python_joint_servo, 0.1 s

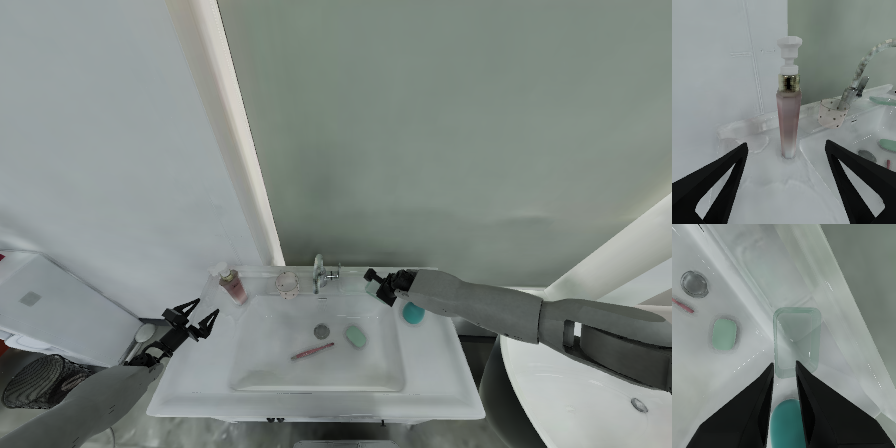R joints -53 -40 93 81 -51 -42 -1, 594 -134 218, 33 15 -93, 80 -56 20, 26. L joints -4 62 -37 -71 65 -40 24, 505 496 286, 90 -43 -11, -43 -90 -1, 89. Torso joints -112. Base. Camera 159 58 1039, 71 -1 -71, 0 -100 1
right.servo_j([-0.928, -0.692, 1.626, 1.420, -0.893, -0.733, -0.025])
right.gripper.move(0.026)
left.servo_j([-0.078, 1.088, -0.653, -1.243, 1.141, -0.706, 0.425])
left.gripper.move(0.089)
torso.move(-0.112)
base.move(0.000, 0.000, 0.000)

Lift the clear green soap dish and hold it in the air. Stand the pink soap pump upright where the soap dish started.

right.servo_j([-0.924, -0.692, 1.626, 1.420, -0.893, -0.736, -0.024])
left.servo_j([-0.063, 1.063, -0.664, -1.227, 1.134, -0.695, 0.428])
left.gripper.move(0.090)
